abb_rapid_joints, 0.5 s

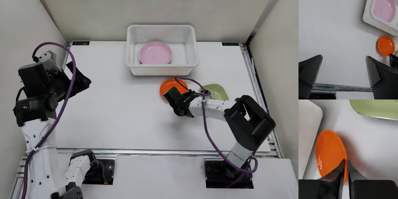R joints 43 103 53 -18 50 104, 346 -129 51, 70 -40 -59, -71 -46 -53, 4. L joints 16 55 69 -52 16 -18, 262 320 296, 81 -6 -59, 23 -88 41, 87. Camera -98 45 877, 46 1 -89, 1 -100 0
T_ROB_R: MoveAbsJ [43.3,103.2,53.1,-18.0,50.4,103.8], vmax, fine, tool0;
T_ROB_R: g_MoveTo 4.4;
T_ROB_L: MoveAbsJ [16.0,55.3,69.3,-52.1,16.2,-17.8], vmax, fine, tool0;
T_ROB_L: g_MoveTo 86.6;

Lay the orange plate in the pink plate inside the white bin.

T_ROB_R: MoveAbsJ [41.7,77.7,55.0,-21.4,34.6,80.2], vmax, fine, tool0;
T_ROB_R: g_MoveTo 0.0;
